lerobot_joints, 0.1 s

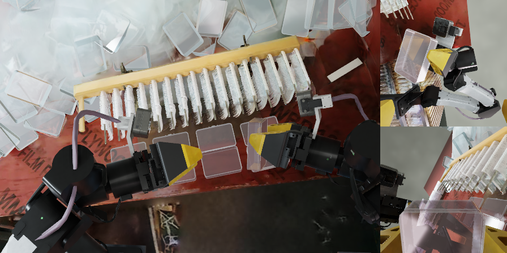R joints 33 65 24 34 -38 54, 224 -39 223, 31 95 -8, 47 -23 -85, 58. L joints -36 38 34 -5 35 -74, 163 75 289, 32 -94 -14, -13 -19 97, 94. Camera -4 -4 933, 32 12 -94, 4 -99 -12
{"right_j1.pos": 33.0, "right_j2.pos": 64.8, "right_j3.pos": 23.9, "right_j4.pos": 34.2, "right_j5.pos": -38.2, "right_j6.pos": 54.5, "right_grip.pos": 62, "left_j1.pos": -35.6, "left_j2.pos": 38.3, "left_j3.pos": 33.6, "left_j4.pos": -5.2, "left_j5.pos": 35.5, "left_j6.pos": -73.8, "left_grip.pos": 100}

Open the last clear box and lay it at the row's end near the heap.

{"right_j1.pos": 37.8, "right_j2.pos": 72.7, "right_j3.pos": 24.3, "right_j4.pos": 54.6, "right_j5.pos": -35.7, "right_j6.pos": 84.0, "right_grip.pos": 48, "left_j1.pos": -37.5, "left_j2.pos": 38.9, "left_j3.pos": 31.6, "left_j4.pos": -2.9, "left_j5.pos": 33.3, "left_j6.pos": -75.3, "left_grip.pos": 100}
